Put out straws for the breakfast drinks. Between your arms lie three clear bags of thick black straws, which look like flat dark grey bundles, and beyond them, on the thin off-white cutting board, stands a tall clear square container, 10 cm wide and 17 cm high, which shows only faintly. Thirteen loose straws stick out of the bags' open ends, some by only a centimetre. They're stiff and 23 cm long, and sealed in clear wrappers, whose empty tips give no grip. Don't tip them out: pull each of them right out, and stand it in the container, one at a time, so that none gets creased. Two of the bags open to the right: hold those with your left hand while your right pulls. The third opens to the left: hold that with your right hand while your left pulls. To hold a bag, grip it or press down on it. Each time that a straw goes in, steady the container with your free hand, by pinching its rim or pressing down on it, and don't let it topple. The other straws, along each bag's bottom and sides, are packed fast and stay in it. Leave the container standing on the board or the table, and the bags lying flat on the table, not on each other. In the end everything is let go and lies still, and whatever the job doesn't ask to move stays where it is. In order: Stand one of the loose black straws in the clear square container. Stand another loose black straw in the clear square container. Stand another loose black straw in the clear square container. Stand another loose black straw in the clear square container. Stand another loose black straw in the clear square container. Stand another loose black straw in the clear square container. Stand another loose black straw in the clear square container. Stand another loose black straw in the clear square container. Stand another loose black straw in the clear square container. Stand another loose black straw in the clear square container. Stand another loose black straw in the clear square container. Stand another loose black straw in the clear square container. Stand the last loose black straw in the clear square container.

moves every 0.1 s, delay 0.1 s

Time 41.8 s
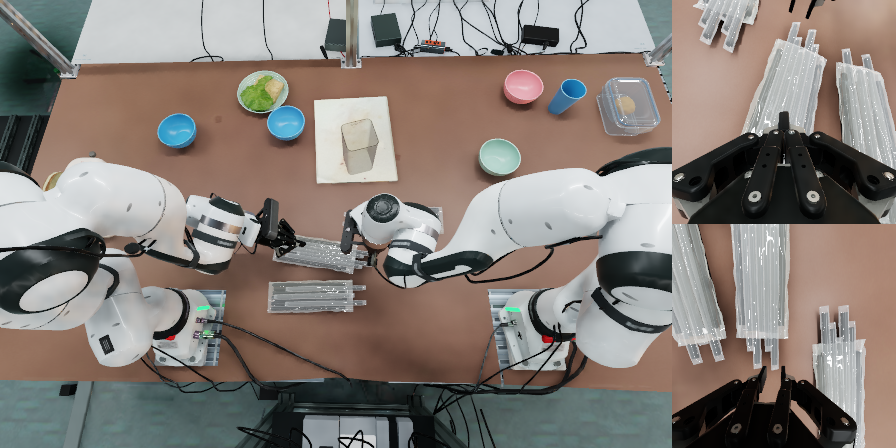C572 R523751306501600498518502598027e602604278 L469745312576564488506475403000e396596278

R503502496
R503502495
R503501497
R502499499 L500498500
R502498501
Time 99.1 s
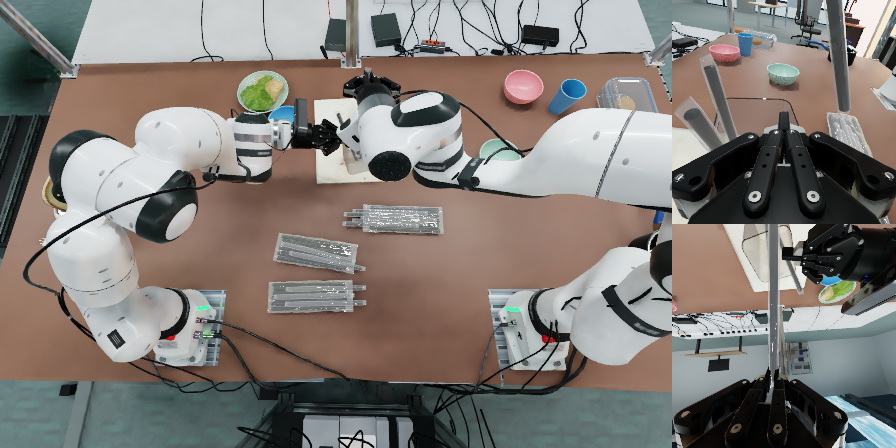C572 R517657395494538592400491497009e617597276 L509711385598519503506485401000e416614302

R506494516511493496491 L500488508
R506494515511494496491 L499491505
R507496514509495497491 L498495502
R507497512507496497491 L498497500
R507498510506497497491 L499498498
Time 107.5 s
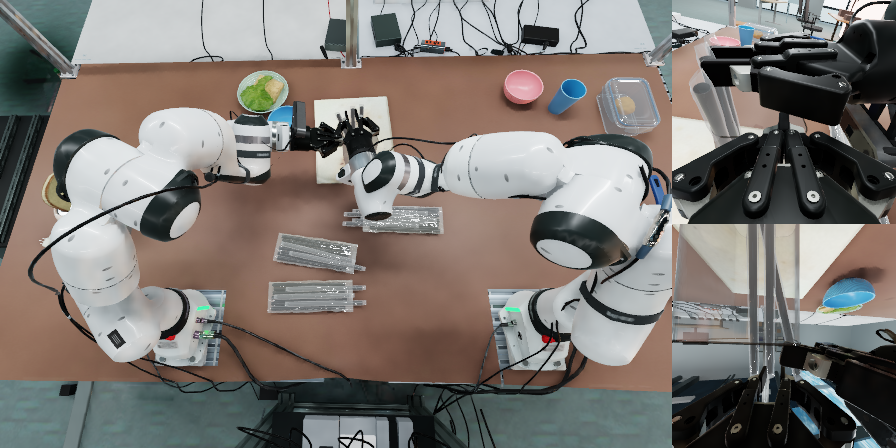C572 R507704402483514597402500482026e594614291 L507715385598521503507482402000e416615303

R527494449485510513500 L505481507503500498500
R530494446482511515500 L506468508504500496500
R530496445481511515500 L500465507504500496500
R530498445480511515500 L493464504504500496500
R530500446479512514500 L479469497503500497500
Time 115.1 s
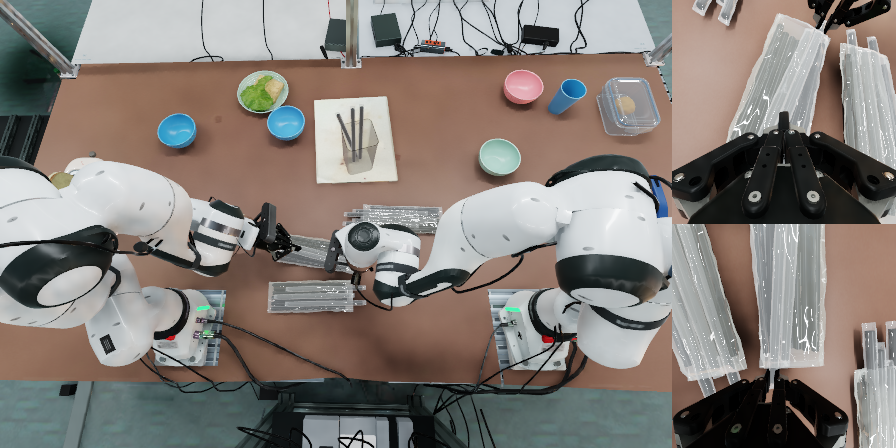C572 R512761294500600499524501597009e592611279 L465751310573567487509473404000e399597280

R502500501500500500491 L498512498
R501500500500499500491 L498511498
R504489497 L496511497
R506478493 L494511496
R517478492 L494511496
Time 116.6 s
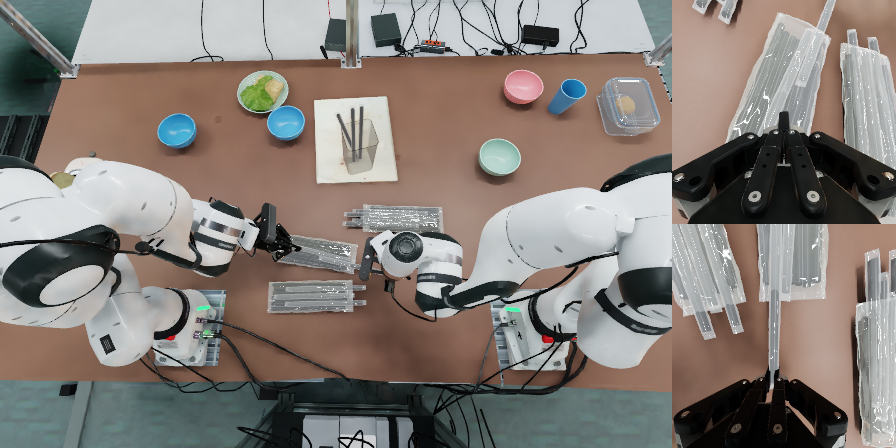C572 R538759288502600501523499597009e606601273 L465751309573567487509472404000e399597280

R554487490 L494510496
R553484491 L494510496
R553482493 L494510496
R547477497 L494510496
R541474502500500503491 L494510496
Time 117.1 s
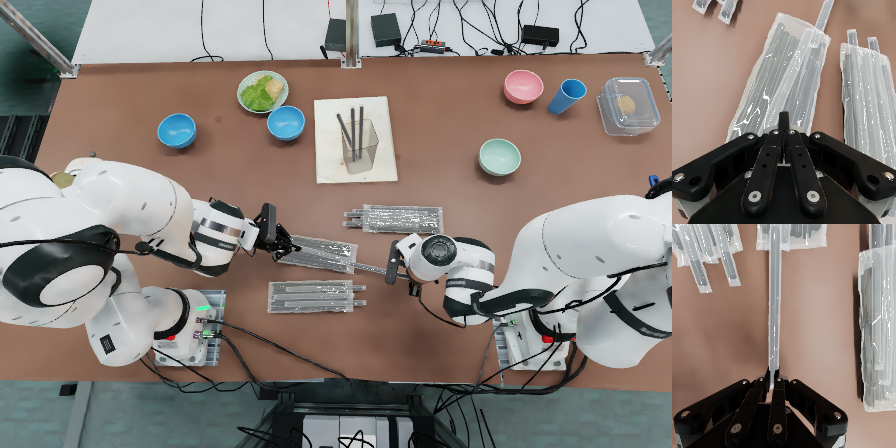C572 R555757285503600500523500597009e616596268 L465751309573567487509472404000e399597280

R528464502 L494510496
R519456500 L494510496
R509455503501497500491 L500500500500501500500
R503458504501495499491 L506489503501501497500
R497464507500492497491 L514476507503501494500
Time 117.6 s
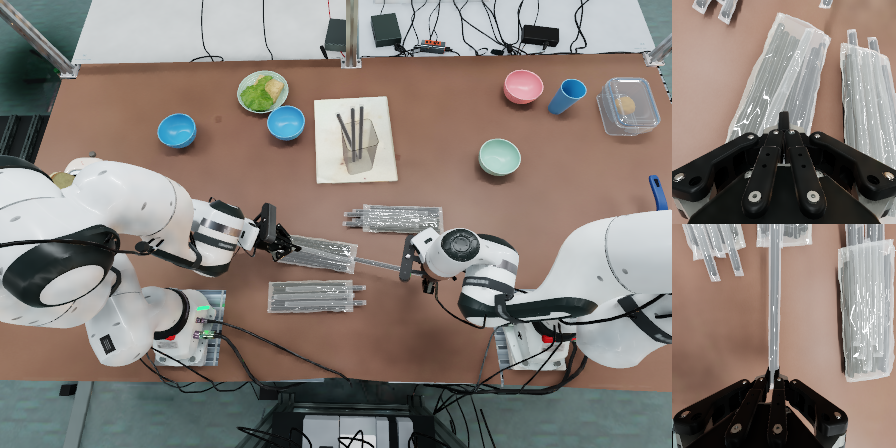C572 R562746286503600500523499597009e632593260 L465751309573567487509472404000e399597280

R491469511500490495491 L521464511505501491500
R487472515500488493491 L526452514506501488500
R490481513500491495491 L522457511505501490500
R486476525500487492491 L523451517506500488500
R483469536500483489491 L524448523506500487500
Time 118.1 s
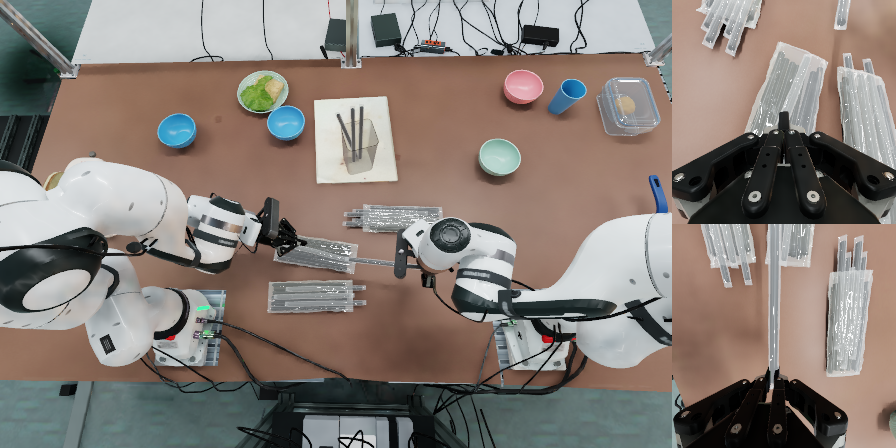C572 R558734290510600502512497599009e637592257 L471744313577562489507475403000e396596278

R480466542500481488491 L521452529505500488500
R476468542500482488491 L516458533504499489500
R477473538500483489491 L510466534503499490500
R479476536500483489491 L506471535502500491500
R480477535499482489491 L505474535502500492500
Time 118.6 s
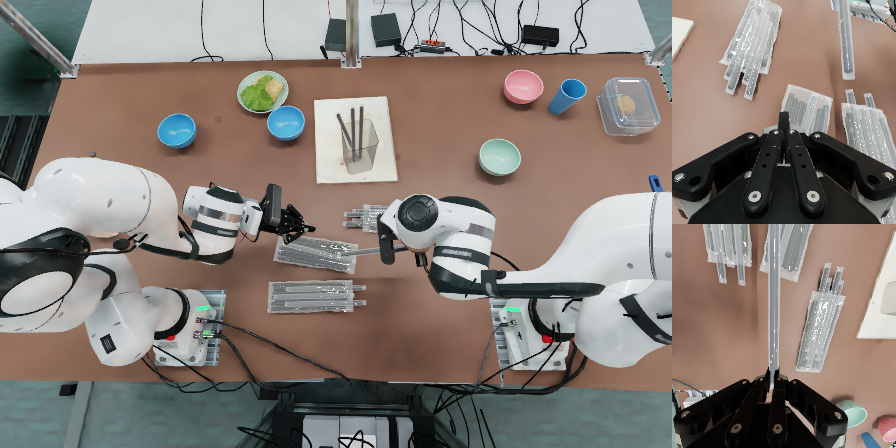C572 R552721303522597509491493599009e633593260 L478733321584554493506479402000e391595277

R480476534499482490491 L505477535502500493500
R480475535499482490491 L505480535501500494500
R480474535500482491491 L506482535501500494500
R481475534500482491491 L506485536500500495500
R481475534500482491491 L506486536500500495500
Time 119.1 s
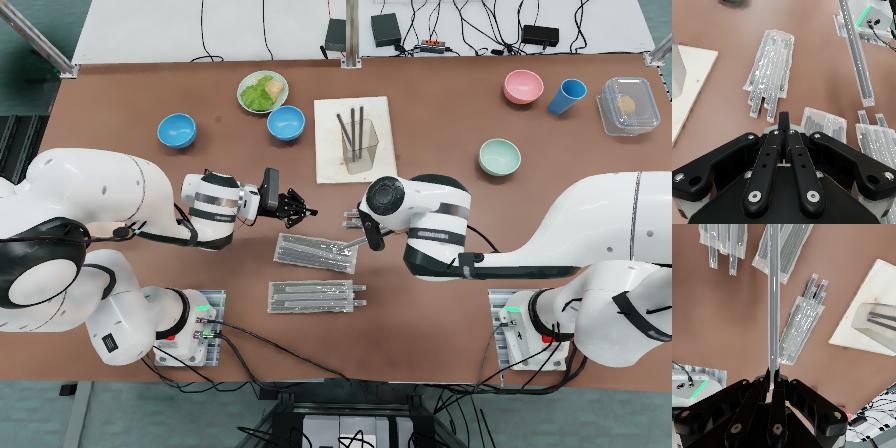C572 R546710317531593518470492595009e625594265 L481725332588547497506481402000e391595279

R481475534500481491491 L506486537500501495500
R481476533500482492491 L505486536499501495500
R481476534500481492491 L505486537499501495500
R482476535501481492491 L505486537499500495500
R483477534501482492491 L504486536500501496500
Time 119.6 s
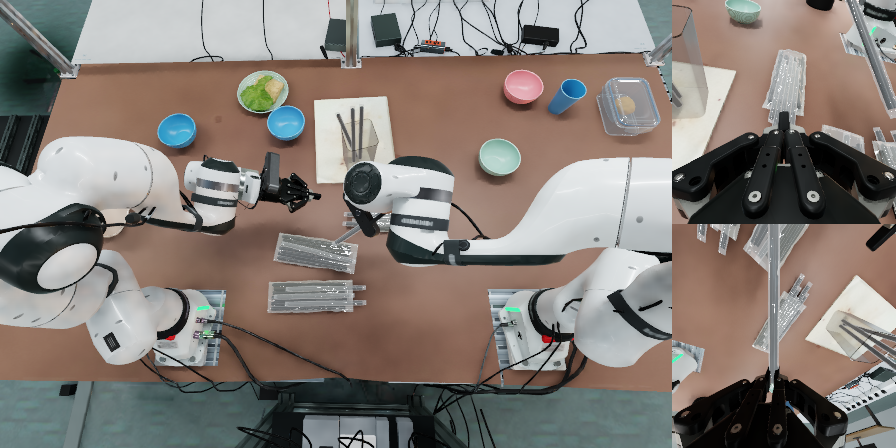C572 R540699330535589530449491586009e620595268 L484721343591541498506482402000e394597282

R484477534501481493491 L504485536500501496500
R484477535501481493491 L504484537500501495500
R485478533501482493491 L504485535499501495500
R486478534502481493491 L504485536499501495500
R485478535503481493491 L504486537499501496500
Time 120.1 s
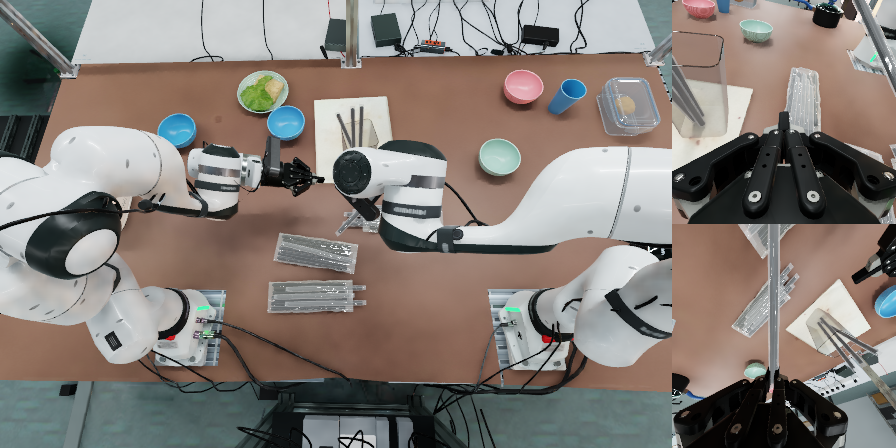C572 R535688344533584543432490572009e618596270 L487717354594535500507483402000e398599286

R486481532503482493491 L503486535500501496500
R485481533504481494491 L504484539500501495500
R484481535504480494491 L505482543500500494500
R485481538505480494491 L509482547500500494500
R486480539506479494491 L512483549500500494500
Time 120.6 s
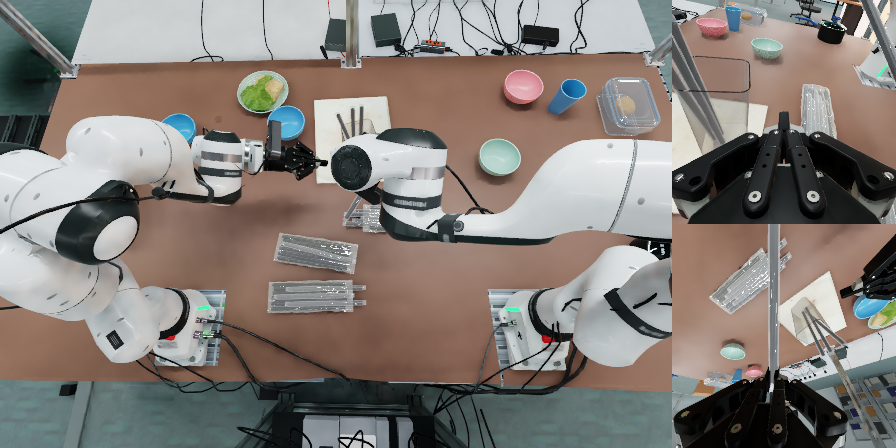C572 R531678357529576558417490555009e617596271 L490712366596529502507483402000e402602291

R487480540507479494491 L520486548500500494500
R488480539508479494491 L526488547500499493500
R491480539509479494491 L533493542501499494500
R493480538510480494491 L538497537501500495500
R496481538511480494491 L538499530501500496500
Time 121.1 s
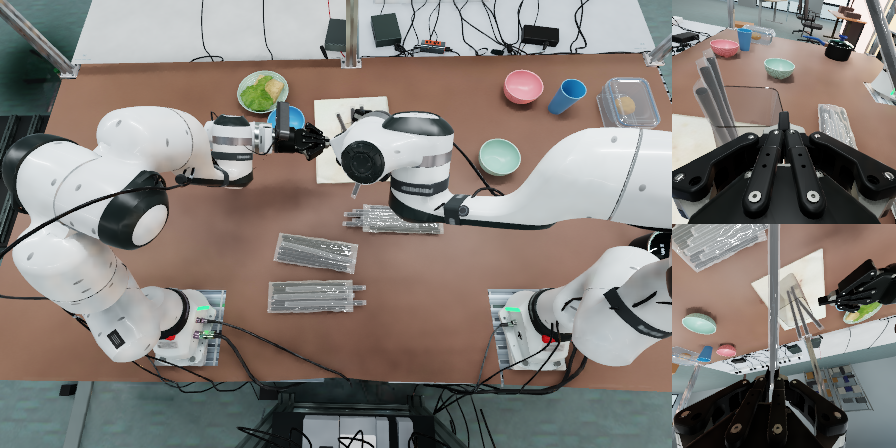C572 R526668374518565574406489533009e618596272 L499708380598522504507485401000e409607298

R499483536512480494491 L536499525500501496500
R502485536514480494491 L523498519
R505486535515480493491 L512496514
R508487533516481494491 L503493512
R509490530516483495491 L499490510
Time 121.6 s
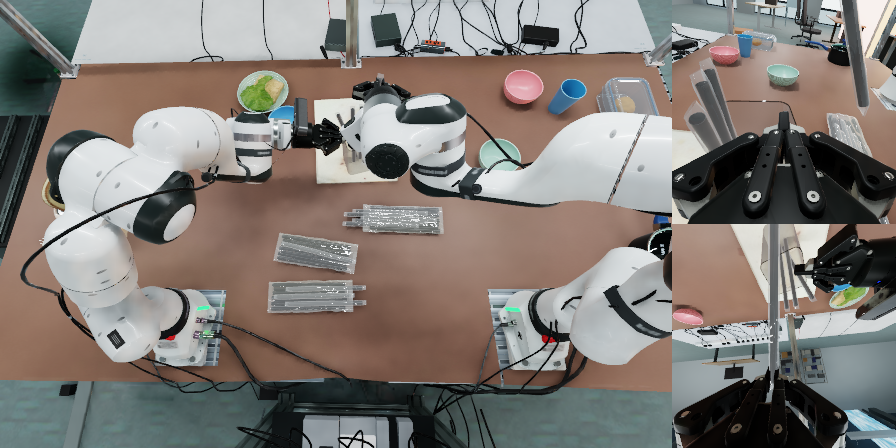C572 R524659392503546589401491508009e620596274 L509711385598519503506486401000e415614302

R509496518511488496491 L498489509
R509499513509490497491 L498489508
R507498510509491497491 L498491507
R506499510509491497491 L498494505
R507502510507493497491 L498497502
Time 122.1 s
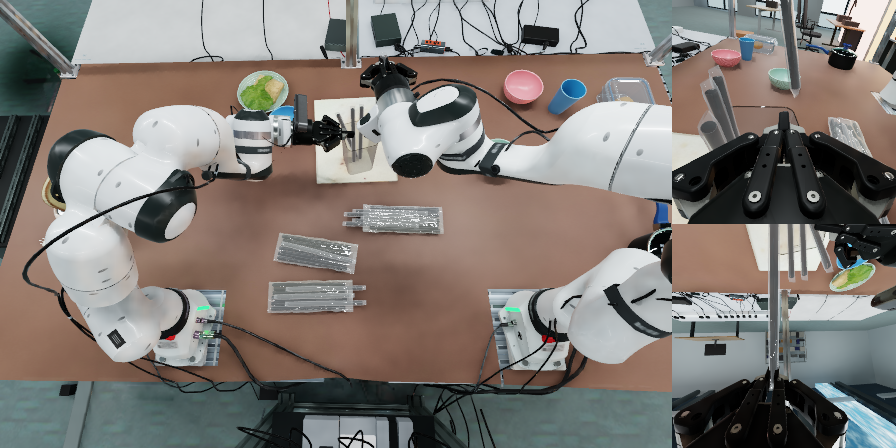C572 R526654402492527596400496493009e621596276 L510709387598518503506485401000e415614302

R506506505503495498491
R505507504502496498491 L499501498
R503507503502496498491 L499501498
R503508504502495498491 L499501498
R504509506502496498491 L499501498
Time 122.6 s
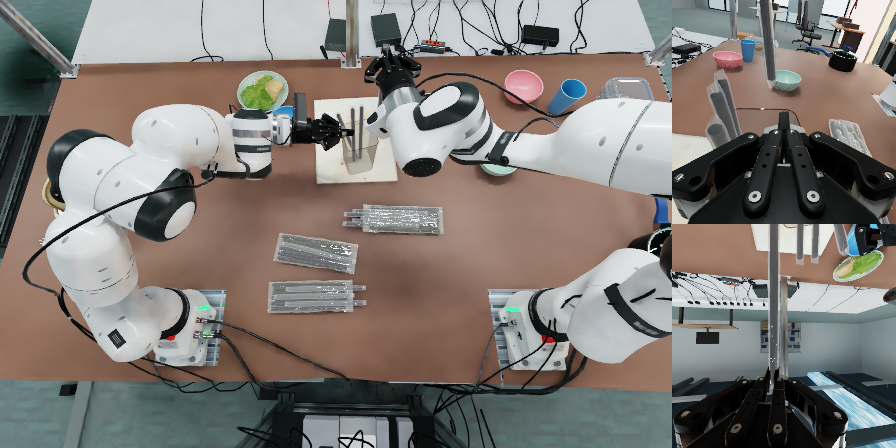C572 R527651406488518598401498488009e622596276 L509708387598517503506485401000e415614303

R504510507502496498491 L499501498
R504511506502496498491 L499501498
R503511503500497498491 L500501498
R503512501499498498491 L500501498
R502512499498498498491
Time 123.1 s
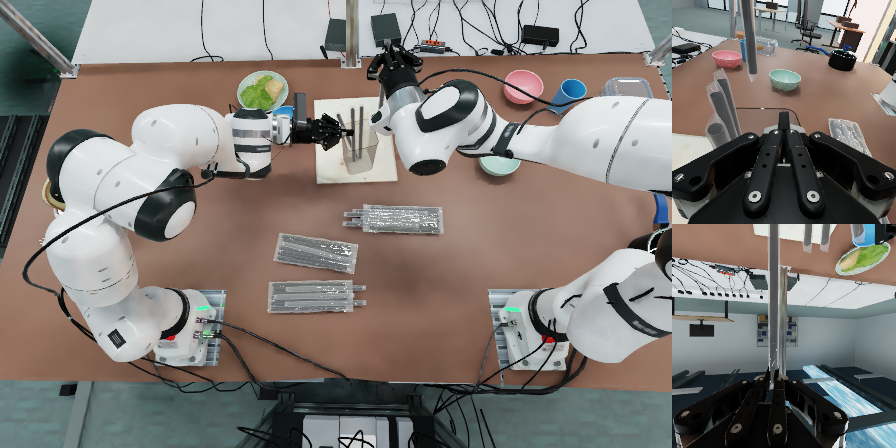C572 R528651409485512598401500485009e621596277 L509708387598517503506485401000e415614303

R502511498498498498491
R503511498497499498491
R503512498497499499491
R503510498497499499491
R502507498
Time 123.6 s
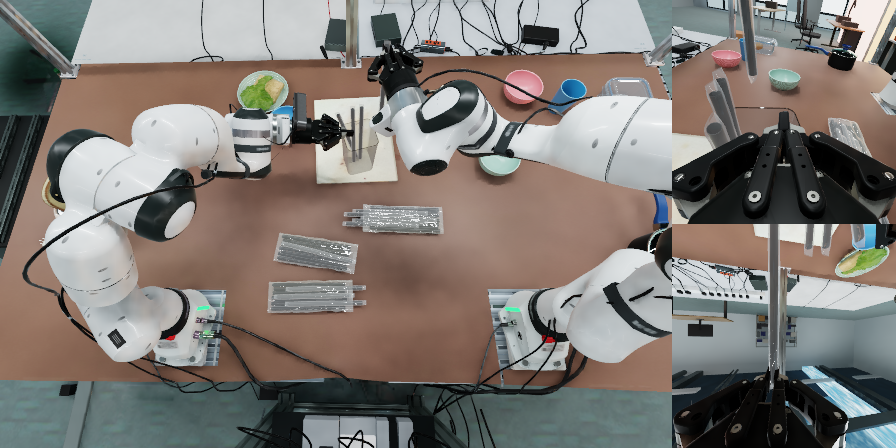C572 R528652409484513598401501484009e621596277 L509708387598518503506485401000e415614303

R500503498
R499500498
R499499498
hold
hold
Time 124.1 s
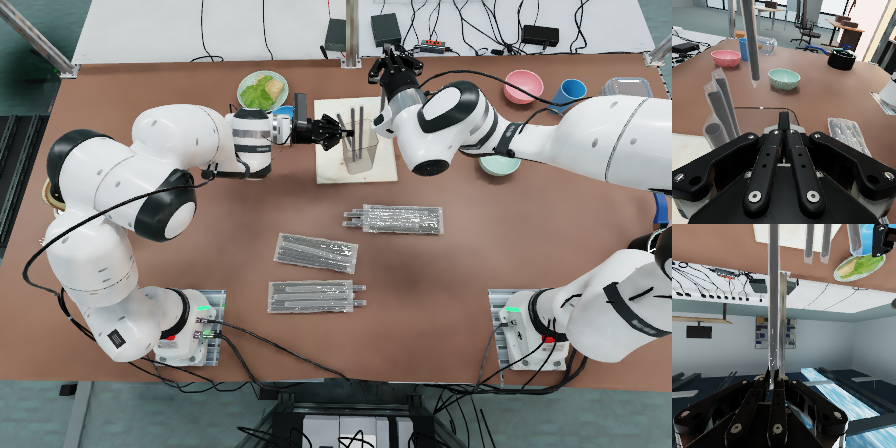C572 R528654409483514598401501483009e622596278 L509708387598518503505485401000e415614303

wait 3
R495499498 L498507499499499501500
R488498496 L497515498499499502500
R480498495 L496522497498499503500
R474497495 L496527497498500504500
R474499497 L496528498498500504500
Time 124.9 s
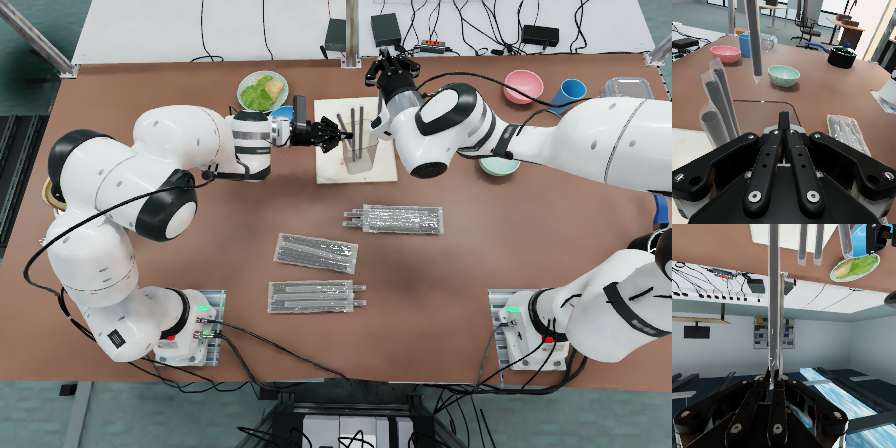C572 R526653407482514597402500482009e621597277 L508711386598519503506483402000e415614303

R474502499 L497528498498500504500
R479509502 L498521500499500503500
R483513504 L499515501
R488523505 L499515501
R491531505 L499515501
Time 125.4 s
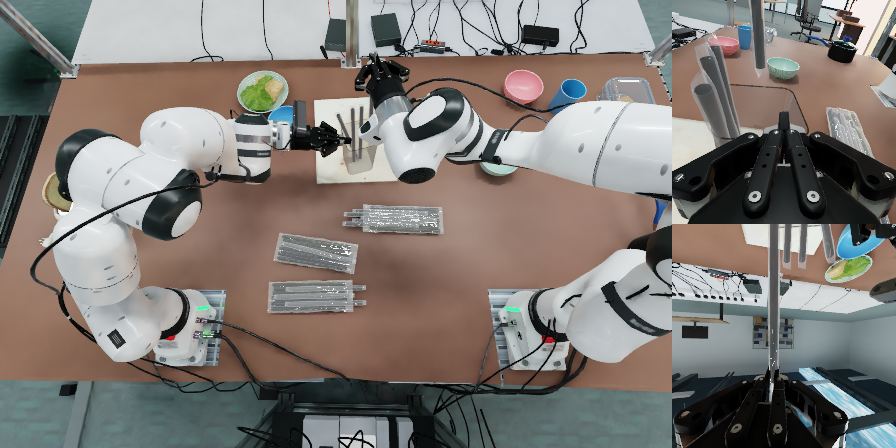C572 R520655405482514597402501481009e618598279 L508715385598521502506482402000e416616304

R492540505 L499515501
R492545504 L499515501
R492547502 L499515501
R493547501 L499515501
R493546500 L499515501
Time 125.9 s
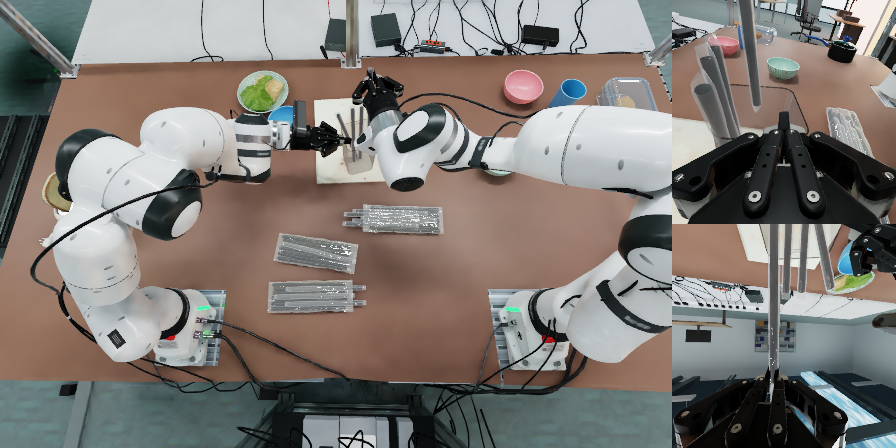C572 R519670406484517597401501483009e613601283 L508715385598521502506482402000e416616304

R494545500 L499515501
R494545500503500500491 L499515501
R494543500503500500491 L499515501
R493531499503499501491 L499515501
R493527499503499501491 L499515501
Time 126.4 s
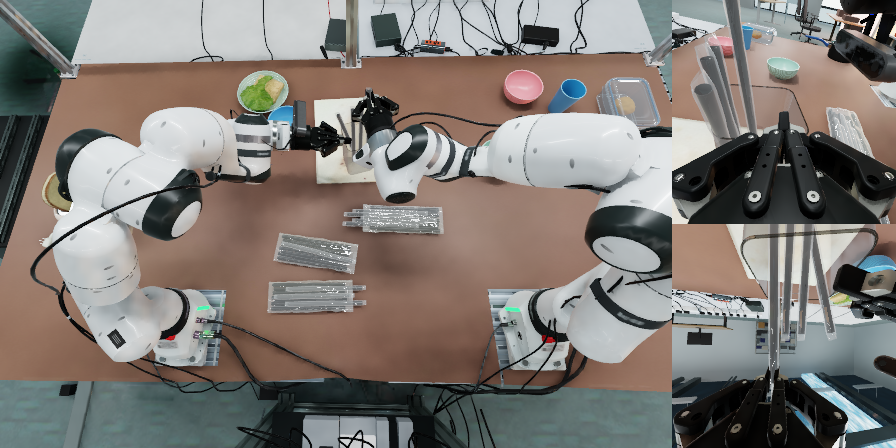C572 R520688406485517597401502484009e606605288 L508715385598521502506482402000e416616304

R493522499503499501491 L499515501
R494520500503499501491 L499515501
R493518500503499501491 L499515501
R493516500503499501491 L499515501
R493513500503499501491 L499515501
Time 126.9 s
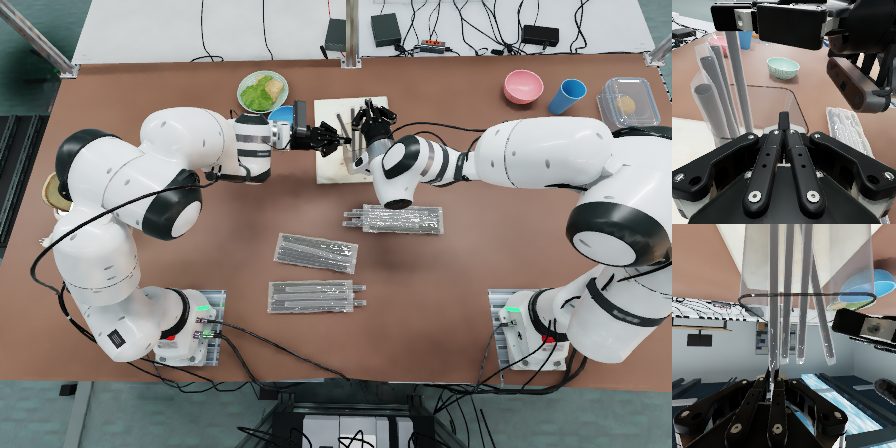C572 R520697406485517597401501484009e603608291 L508715385598521502506482402000e416616304

R492511500503499501491 L499515501
R492510500503499501491 L499515501
R492509500503499501491 L499515501
R492509500503499501491 L499515501
R492508501503499501491 L499515501
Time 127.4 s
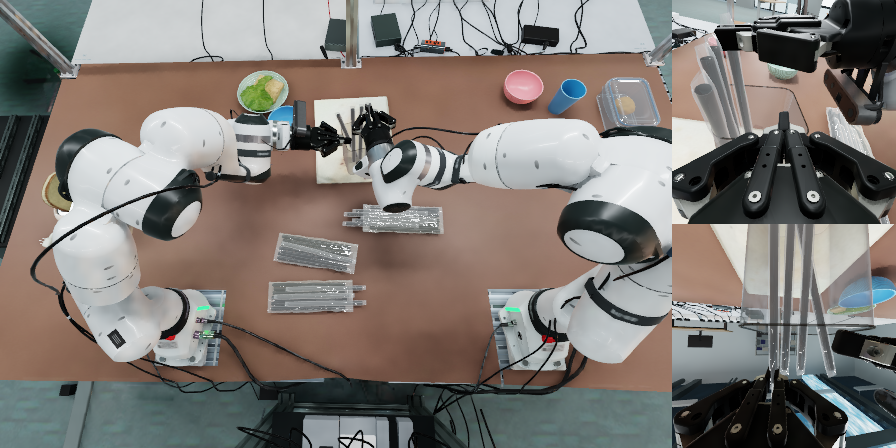C572 R520702406485517597401501484009e601610292 L508715385598521502506482402000e416616304

R492505501504498501491 L499515501
R491502501504498501491 L499515501
R492501501503499501491 L499515501
R492500501503499500491 L499515501
R492499501503499500491 L499515501
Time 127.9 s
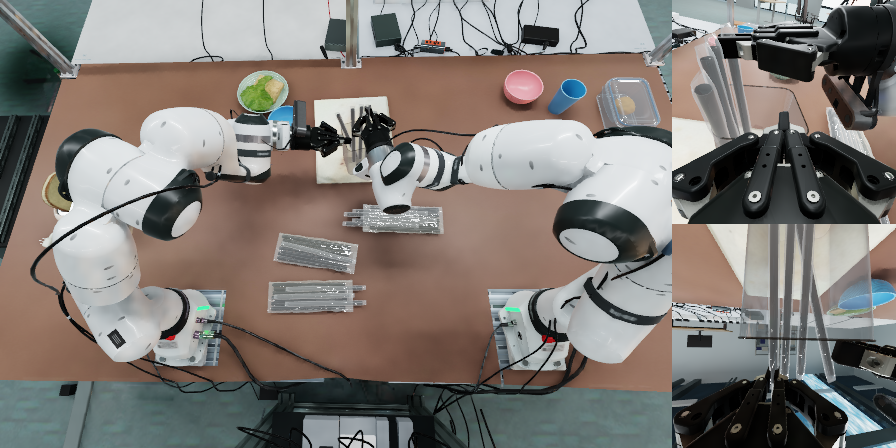C572 R520704406484517597401501484009e600611292 L508715385598521502506482402000e416616304

R492499501503499500491 L499515501
R492500501 L499515501
R494501502 L499515501
R497501503 L499515501
R500500503 L499515501
